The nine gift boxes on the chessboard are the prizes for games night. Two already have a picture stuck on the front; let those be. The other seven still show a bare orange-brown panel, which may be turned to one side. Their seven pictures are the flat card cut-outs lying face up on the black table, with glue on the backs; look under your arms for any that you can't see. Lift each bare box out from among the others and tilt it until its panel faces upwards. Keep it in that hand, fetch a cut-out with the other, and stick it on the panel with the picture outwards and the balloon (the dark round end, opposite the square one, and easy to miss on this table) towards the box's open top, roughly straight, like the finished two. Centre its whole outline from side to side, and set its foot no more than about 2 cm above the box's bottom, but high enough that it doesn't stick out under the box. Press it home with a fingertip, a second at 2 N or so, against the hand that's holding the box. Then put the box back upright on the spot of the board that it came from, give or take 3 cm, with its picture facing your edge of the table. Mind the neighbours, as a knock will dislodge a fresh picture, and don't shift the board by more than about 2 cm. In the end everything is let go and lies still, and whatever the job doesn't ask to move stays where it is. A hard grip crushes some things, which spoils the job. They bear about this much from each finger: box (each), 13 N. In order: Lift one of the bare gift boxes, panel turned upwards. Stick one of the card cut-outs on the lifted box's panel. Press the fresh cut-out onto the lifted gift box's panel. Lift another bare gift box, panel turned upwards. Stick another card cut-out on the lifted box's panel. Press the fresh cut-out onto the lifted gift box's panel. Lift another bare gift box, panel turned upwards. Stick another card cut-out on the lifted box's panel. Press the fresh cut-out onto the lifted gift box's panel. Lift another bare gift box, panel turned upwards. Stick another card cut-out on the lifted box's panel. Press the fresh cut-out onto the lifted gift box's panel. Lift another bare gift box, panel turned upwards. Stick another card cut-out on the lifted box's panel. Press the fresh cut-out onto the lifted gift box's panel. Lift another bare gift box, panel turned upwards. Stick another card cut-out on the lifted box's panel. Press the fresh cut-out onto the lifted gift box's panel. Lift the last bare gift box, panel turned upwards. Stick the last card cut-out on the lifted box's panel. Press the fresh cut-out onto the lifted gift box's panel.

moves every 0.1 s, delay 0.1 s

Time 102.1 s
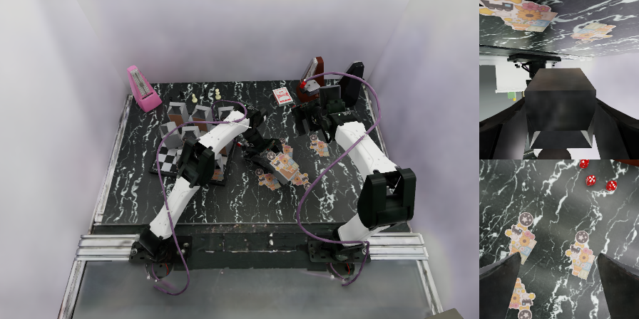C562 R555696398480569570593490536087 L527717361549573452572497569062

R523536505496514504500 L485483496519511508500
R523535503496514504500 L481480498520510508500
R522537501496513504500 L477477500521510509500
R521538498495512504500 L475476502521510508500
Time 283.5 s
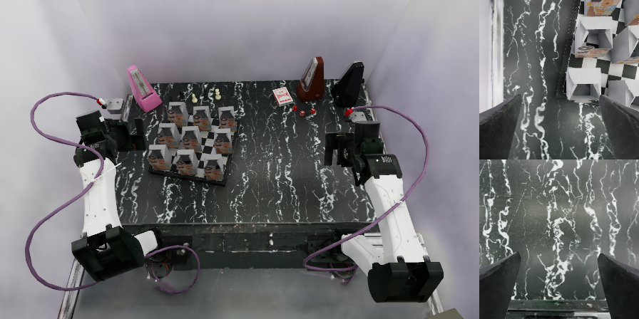C562 R575688358501572569600500498088 L403681375498563577600503500088

hold
hold
hold
hold
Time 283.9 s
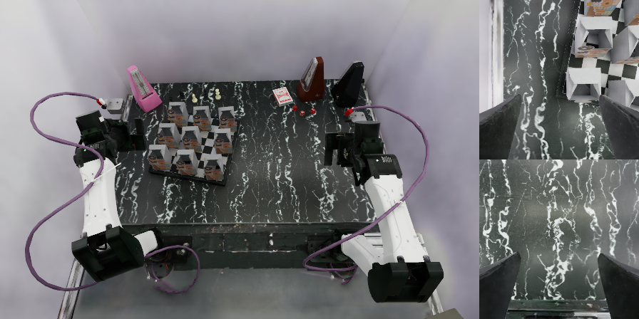C562 R575688358501572569600500498088 L403681375498563577600503500088

hold
hold
hold
hold
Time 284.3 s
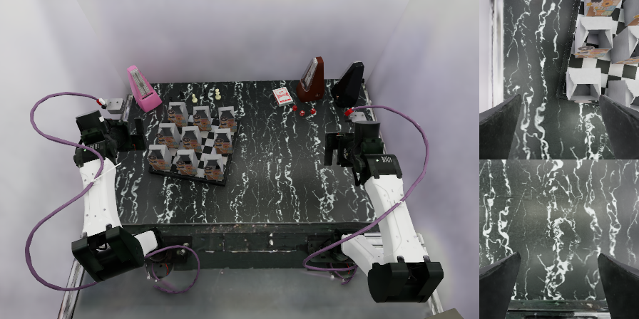C562 R575688358501572569600500498088 L403680375498563577600503500088

hold
hold
hold
hold
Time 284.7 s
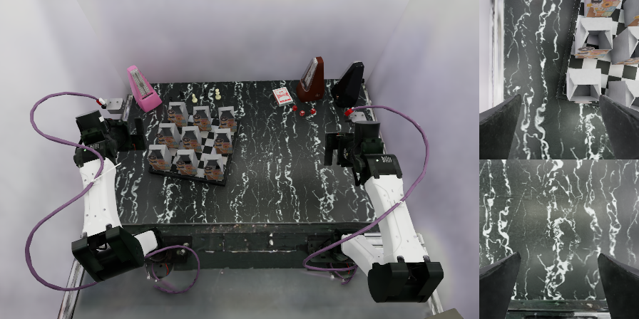C562 R575688358501572569600500498088 L403680375498563578600503500088

done
